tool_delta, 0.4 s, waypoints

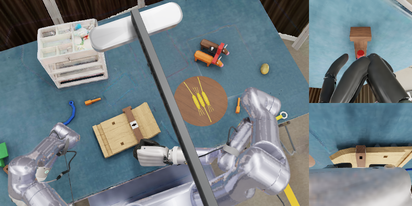R -39 1177 283, -23 81 54, -92 0 -39, 34, tips -14 96 116, -32 119 142, -31 74 86, -43 74 67, -58 71 57. L -450 1212 125, -38 87 32, -65 0 -76, 44, tips 23 92 123, 45 124 144, 34 77 77, 47 83 63, 62 81 51. Camera 1262, 0 94 35, 100 0 0

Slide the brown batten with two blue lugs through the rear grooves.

R500500500500500500498t500500500i500501500m500500500 L506499528500499500506t500501499i500500500
